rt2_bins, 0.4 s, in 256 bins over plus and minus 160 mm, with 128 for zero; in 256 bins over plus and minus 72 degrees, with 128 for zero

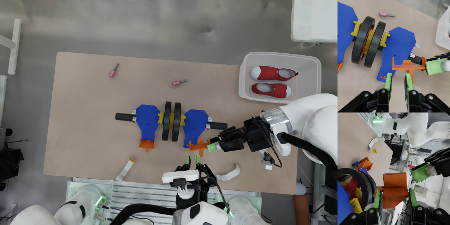R 381 -135 260, -42 85 -33, -28 22 93, 42. L 333 -76 281, 63 -12 -77, 20 -93 30, 19. Camera 448 11 819, 5 0 -100, 8 -100 0

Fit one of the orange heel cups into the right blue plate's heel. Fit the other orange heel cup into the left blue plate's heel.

0 132 136 131 126 133 123 251 129 123 133 127 129 129 196
